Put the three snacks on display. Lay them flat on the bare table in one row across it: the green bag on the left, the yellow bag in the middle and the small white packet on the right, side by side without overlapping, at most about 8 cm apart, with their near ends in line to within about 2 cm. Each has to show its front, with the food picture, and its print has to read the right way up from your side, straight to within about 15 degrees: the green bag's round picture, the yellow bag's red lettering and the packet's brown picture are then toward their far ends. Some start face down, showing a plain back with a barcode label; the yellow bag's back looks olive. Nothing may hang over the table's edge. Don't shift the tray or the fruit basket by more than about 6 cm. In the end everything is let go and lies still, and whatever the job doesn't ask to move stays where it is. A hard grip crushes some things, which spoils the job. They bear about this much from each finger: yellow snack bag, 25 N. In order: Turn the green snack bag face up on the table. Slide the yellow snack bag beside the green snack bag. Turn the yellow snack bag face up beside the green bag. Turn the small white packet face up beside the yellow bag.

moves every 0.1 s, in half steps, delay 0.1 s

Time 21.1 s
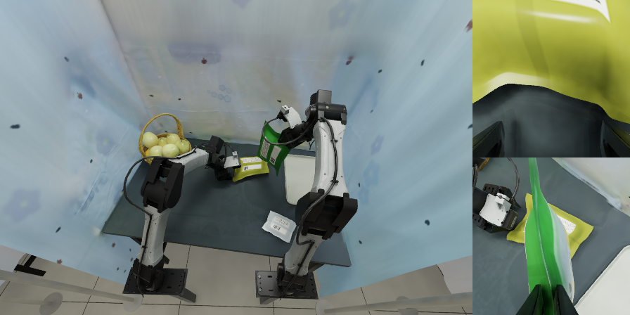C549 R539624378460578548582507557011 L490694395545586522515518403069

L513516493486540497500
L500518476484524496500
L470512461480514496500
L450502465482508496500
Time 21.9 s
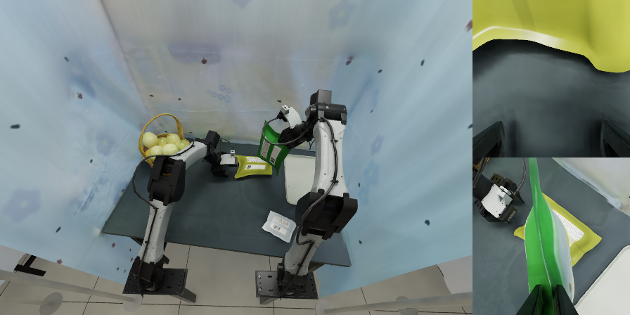C549 R539624378460578548582507557011 L486695398548587512496516401069

L484396459494506474500
L494428460492506481500
L498466462487504485500
L499484464485504489500
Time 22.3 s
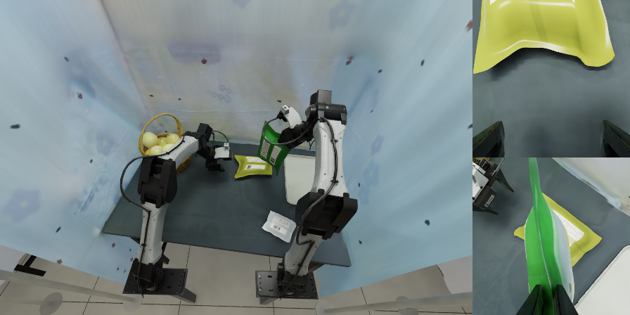C549 R539624378460578548582507557011 L483682397554583513496519402069

L497484468487502489500
L497484470489502489500
L498484476491502491500
L497482484493500493500
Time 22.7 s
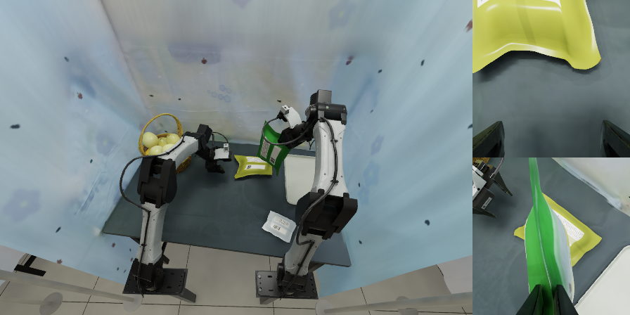C549 R539624378460578548582507557011 L483683395556582509495514401069

L499480492
L502484496
L502492500
hold
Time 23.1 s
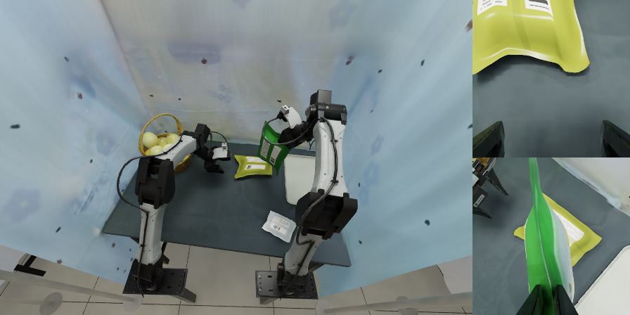C549 R539624378460578548582507557011 L483680393559580508495513401069

L498508500
L498508500
L498508500
L498508500
L500508502
L500506502
L500506502
L500506502
L500506502
L473474472494472499500
L446444443486444497500
L423408425484420496500
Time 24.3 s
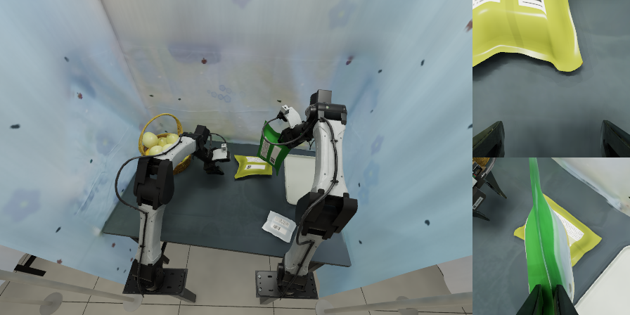C549 R539624378460578548582507557011 L481681388558581505500507400069

L415370446492406497500
R474506504519482488490 L407378455500406496500
R449510509536466475490 L401408451498410498500
R425508511553450463490 L390440442496416500500
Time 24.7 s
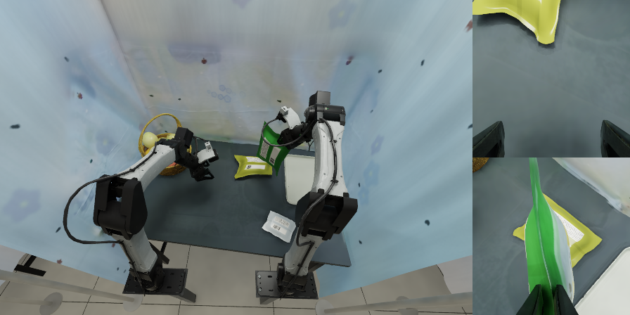C549 R537627378459578547580506560011 L468664373554581522539499408069

R419484520570444455490 L382448443498418502500
R430476529582442452490 L378448437500420504500
R437480536586444452490 L375446431500422504500
R436494542589450447490 L374448425496424504500
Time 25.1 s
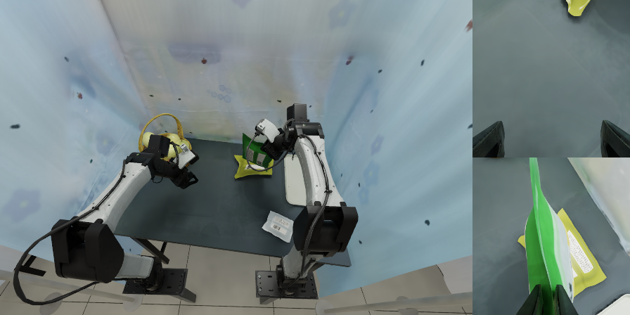C549 R522633377455573551556479580011 L450654361542581541571498430069

R428504545593456445490 L372454420494424505500
R422510548599464442490 L410476444492446505500
R423506554605468444490 L451498466490466505500
R425498561612472447490 L481512490490484505500
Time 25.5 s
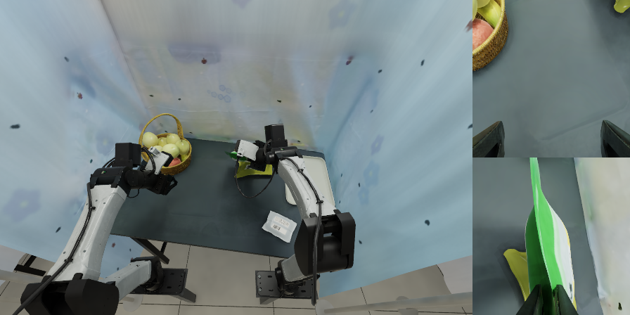C549 R506646377453565559523444580011 L434645351527580553590499456069

R428490565616474449490 L486512499494490505500
R428482567610482457491 L488508503496492504500
R424482567601488466491 L490508505498494504500
R420498568581500482491 L493506507498494504500
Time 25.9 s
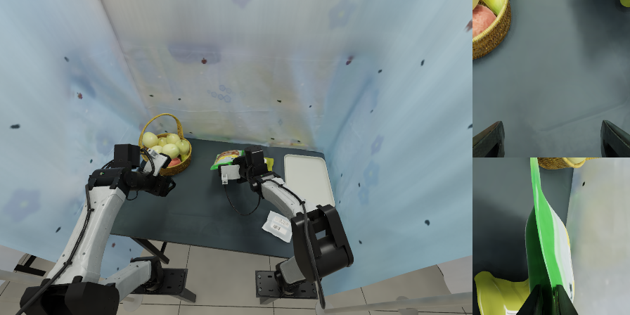C549 R491658378450550571491416553011 L433646350524582552591498460069

R421512560564510494491 L495504507
R425516553551516503491 L497502506
R426514551545520510491 L501500506
R444512547541520512491 L503498506
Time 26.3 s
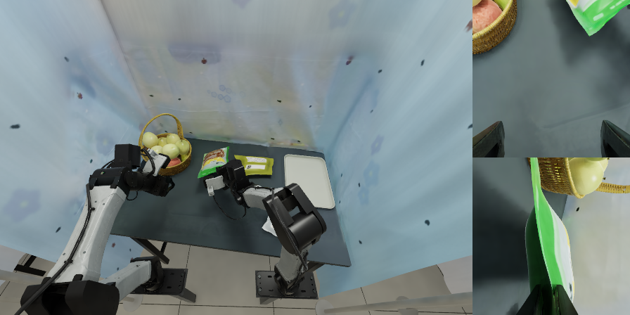C549 R475671381448540575482408536011 L431647350522583551593499462069

R460512546537522513491 L502496504
R482506544534522515491 L502496504
R492502543530522515491 L502496504
R502490538523520512491 L502496504
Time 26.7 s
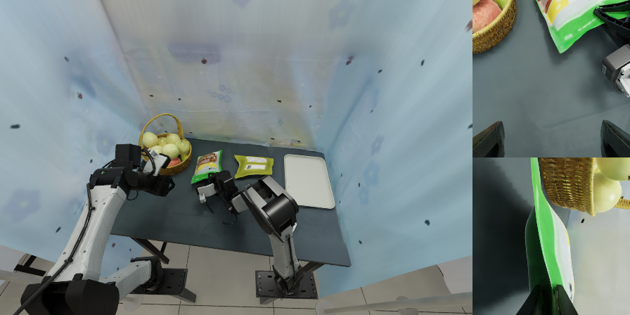C549 R467682383448534579482406529011 L432647350522584551593499462069

R507480533519518510491 L500496504
R511474529515516509491 L500496504
R511472529515516509491 L500496504
R511472529515516509491 L500496504
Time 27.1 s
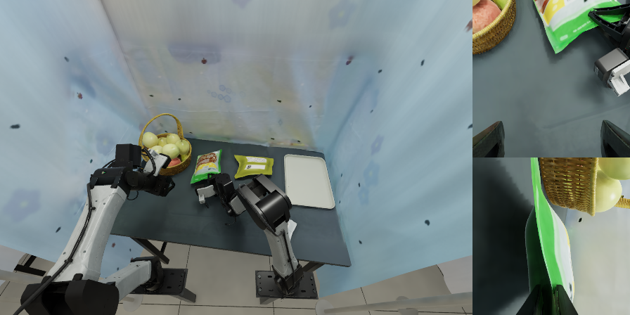C549 R466684383449530580484405526011 L432647350522583551592499462069

R511472529513516509491
R508470525513514507491
R506468522511512507491
R502472516511508507491
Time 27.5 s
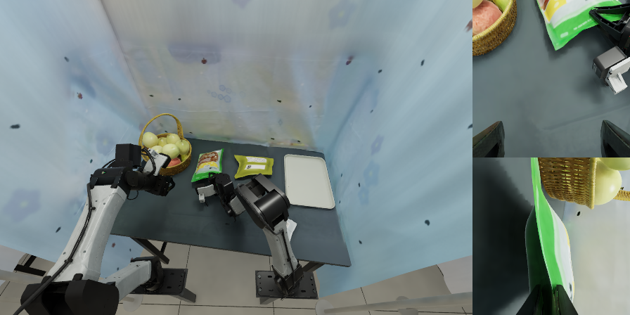C549 R467684385452528583486404524011 L432647350522583551592499462069

R499482510507504505491
R498492504
hold
R498504498
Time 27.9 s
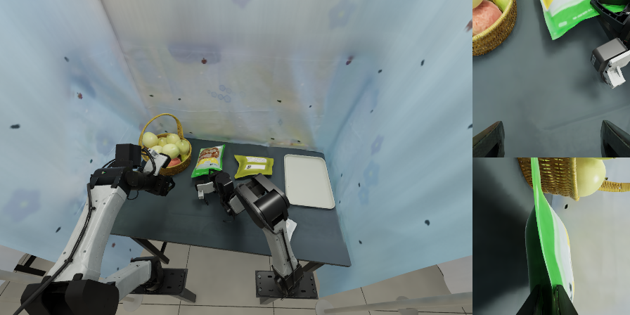C549 R467680387454523586490403520011 L432647350522583551592499462069

R498504496
R498504498
R498504498
R498504498
R498504498
R498502498
R498502498
R498504498
R498516496498500498491
R498528496
R495538494498504498491
R498538496498506498491
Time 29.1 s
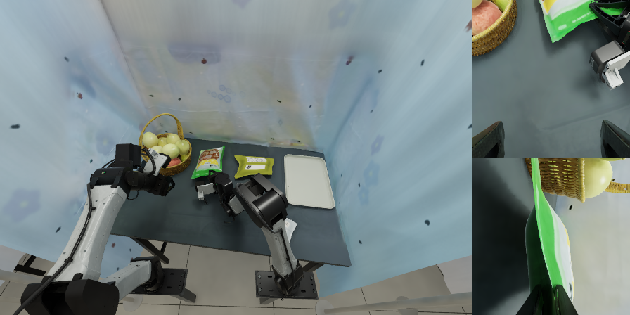C549 R467684387454525585488403522011 L432647350522583551592499462069

R498526500500508500506
R502524502500508500500
R504524504498508498514
R506524503496506496512
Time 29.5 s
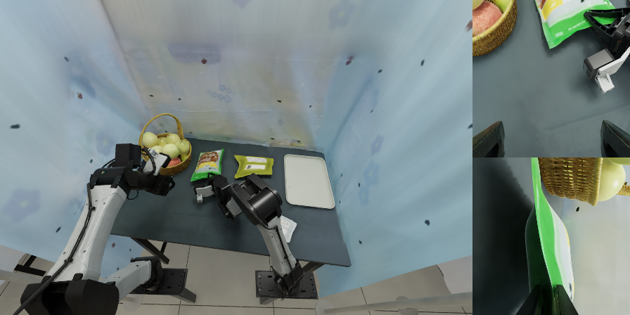C549 R465687387455524586489403522013 L432647350522583551592500462069

R507522505491506495524
R506524503489506495517
R508532503487506493526
R512542501483506490518
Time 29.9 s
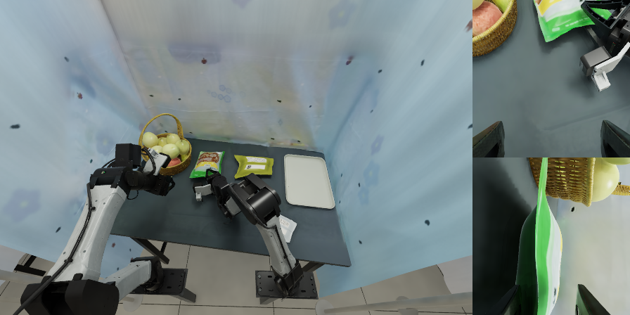C549 R464685388455522587491402520043 L432647350522583551592500462069

R514548497483504490509
R516552495483504488500
R515550493483504488500
R515550493483504488500
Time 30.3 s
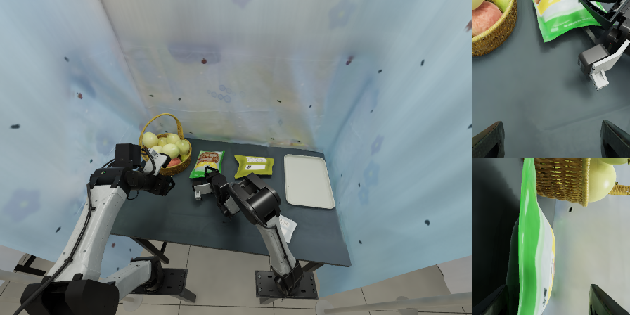C549 R464685389455522587491402520056 L432647350522583552592500462069

R515550493483504490500
R515548493485504489500
R515544493485504489500
R514538495487504491500
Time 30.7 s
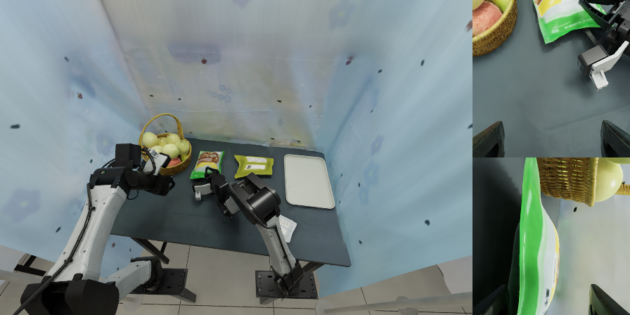C549 R464687389456524586490403522056 L432647350522583552592500462069

R512530495491504493500
R510520495493502495500
R508514497
R504508498
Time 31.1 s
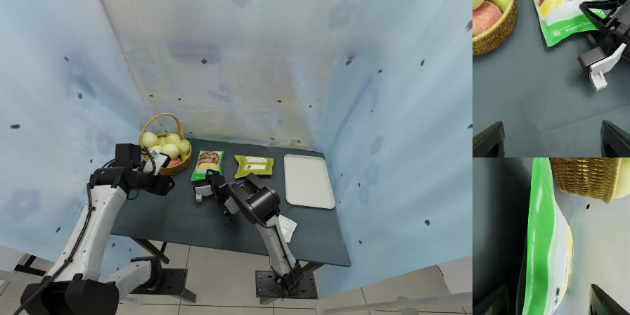C549 R465690388458529586487404526056 L432647350522583552592500462069

R502504498
hold
hold
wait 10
R508496481498500500500
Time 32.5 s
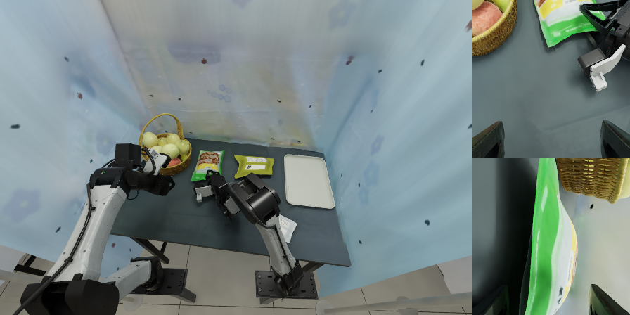C549 R466691388458530586487405527056 L432647350522583552592500462069

R517496462496500498500
R529496443489500495500
R532496433483500492500
R526482435479500490500
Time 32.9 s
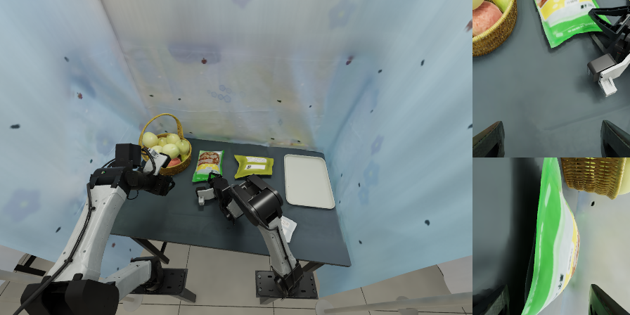C549 R469691383459532585486405529056 L432647350522583552592500462069

R521468442475500488500
R516440460473502487500
R516418474471502487500
R537424486457516512500
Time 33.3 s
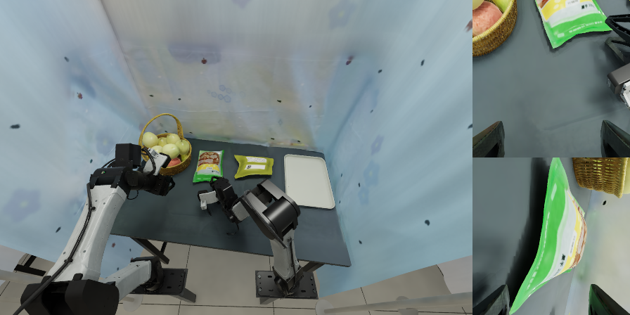C549 R473686375460543581480410539056 L432647350522583552592500462069

R556432495445532537500
R582454494432546563500
R594464491425554575500
R589462488422556586500
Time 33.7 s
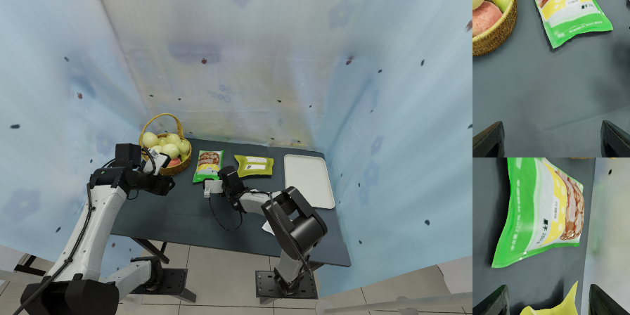C549 R483677376467556576503420560056 L432647350522583552592500462069

R581450486424556594500
R575446487427558597500
R573446487427558597500
R569452489427556597500
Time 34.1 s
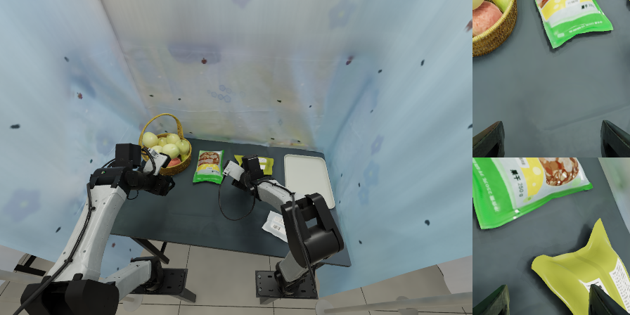C549 R502674377466567566554456572056 L432647350522583552592500462069

R570456493427556599500
R570466499429558597500
R571482505425558598500
R569500512423558598500
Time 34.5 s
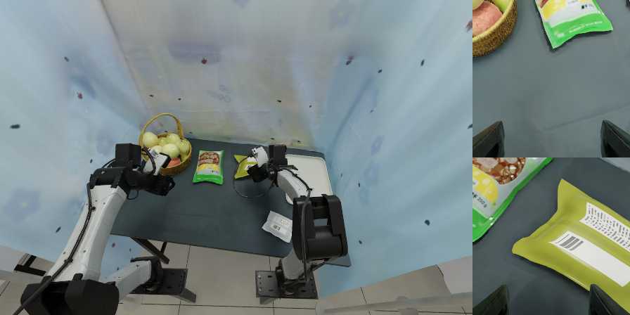C549 R519670380458569559586508551056 L432647350522583552592500462069

R572504513423558598500
R570502517425558598500
R568498520427560597500
R550506521436548586500
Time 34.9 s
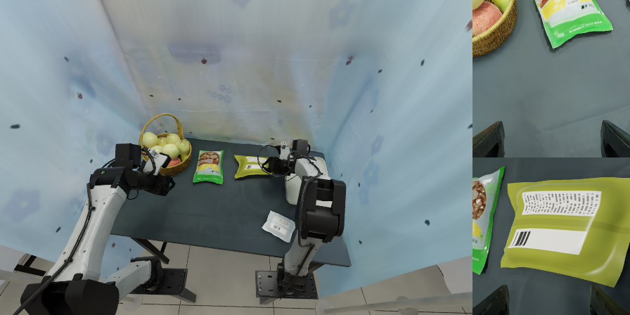C549 R536674386448568552582556508056 L432647350522583552592500462069

R532516519445538576500
R512530519456526562500
R500540522463520554500
R491520513476510538500
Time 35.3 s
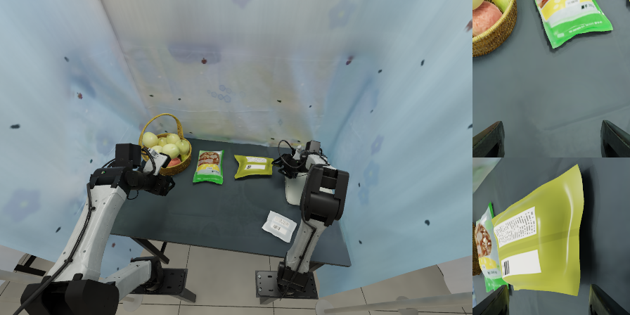C549 R545682391440564548559576473056 L432647350522583552592500462069

R489496507486504525500
R490472503498500516500
R492464505501498514500
R492468501501498512500
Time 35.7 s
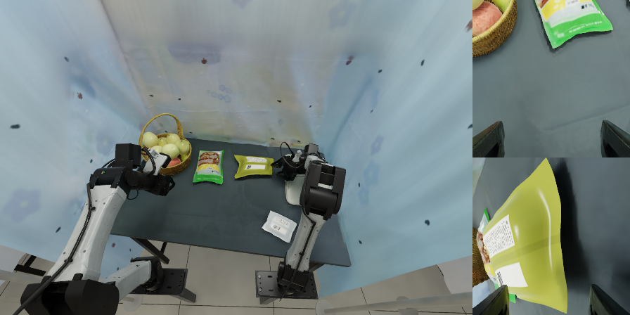C549 R545686392436562546551578464056 L432647350522583552592500462069

R492470501501498512500
R492476499501498510500
R494484497499498506500
R496490496
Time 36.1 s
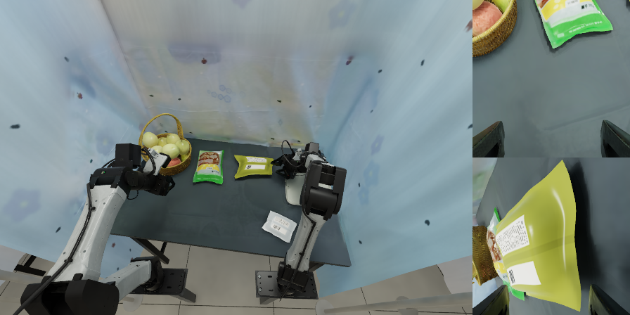C549 R544683393434559546548581465056 L432647350522583552592500462069

R498494498
hold
hold
hold
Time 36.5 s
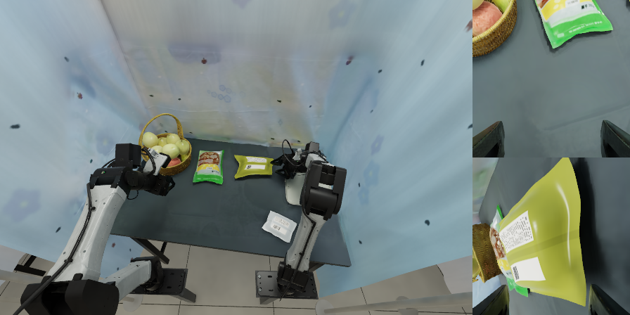C549 R544683393433558545546581465056 L432647350522583552592500462069

hold
R500516502504500504500
R498534502507500507500
R496548502507500509500
R494562501507500509500
R490558503505500510500
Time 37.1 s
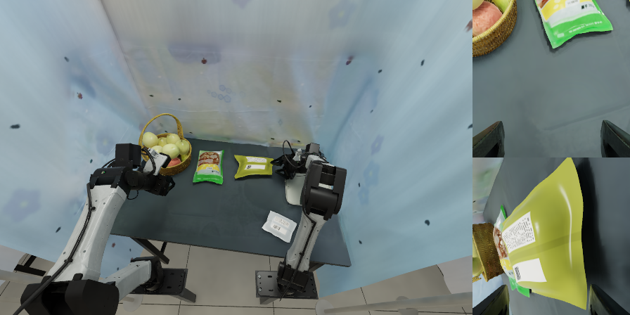C549 R543684393431555547544584467056 L432647350522583552592500462069

R488546505505500508500
R479532514507500507500
R468526521509500511500
R460528522509500513500
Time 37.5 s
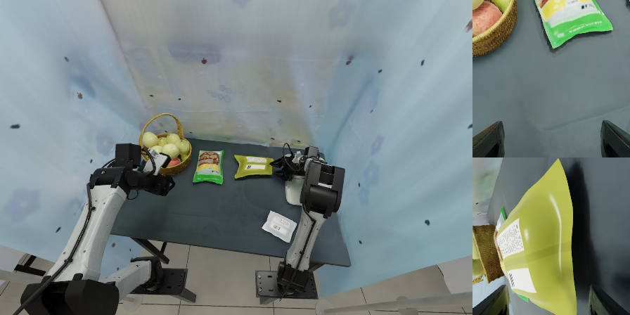C549 R543687395430551549541586469056 L432647350522583552592500462069

R448532523507498515500
R450530523507498515500
R458526522509498513500
R469524513509498513495
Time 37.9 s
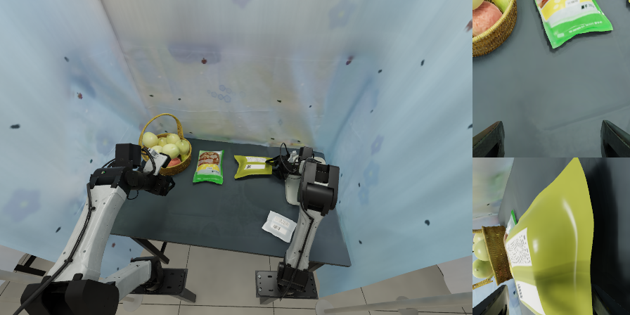C549 R537687398427545551535589471056 L432647350522583552592500462069

R478522506509498511495
R482522502509498511492
R484522500509498511492
R484524498507498509492
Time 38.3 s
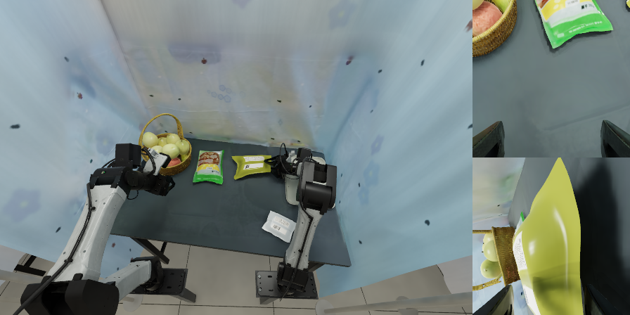C549 R536687400425539553530592475048 L432647350522583552592500462069

R486522497507498507492
R486520497507498507492
R487520495507498507492
R487522495507498507492
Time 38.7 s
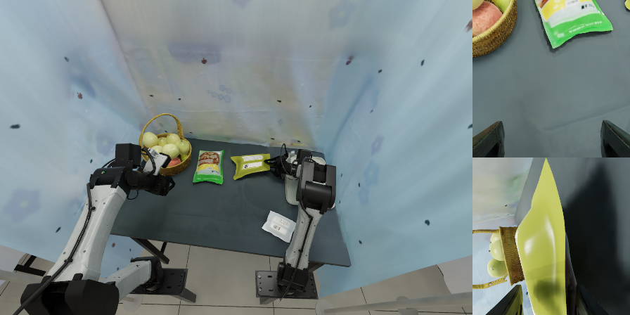C549 R535687401424535554527594477036 L432647350522583552592500462069

R487524493505498508492
R489524493505498506492
R489526493502498504492
R491526493502498502492
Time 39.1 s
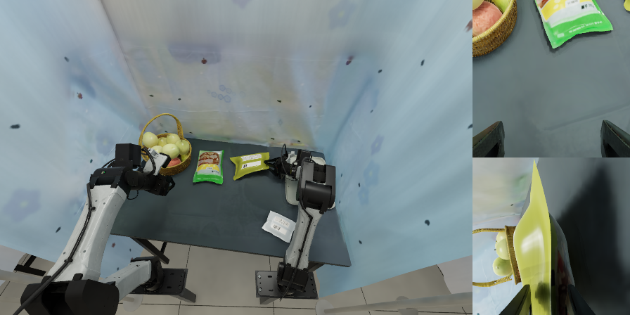C549 R535686401423532555524595479024 L432647350522583552592500462069

R491528493502498500492
R491524493500498500492
R494514497502498500492
R496506500502498500493
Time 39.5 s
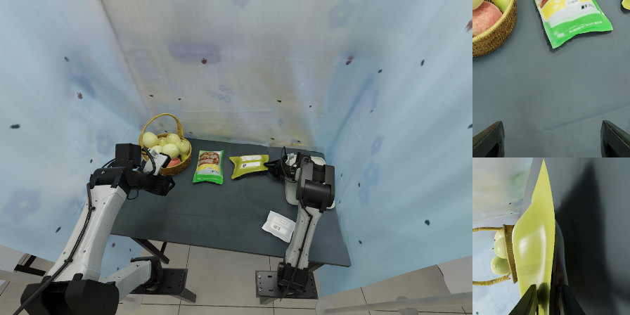C549 R534689400422531555523595479017 L432647350522583552592499462069

R496502500500498500493
R496502500500500500494
R498502500500500500494
R498502500500500500506
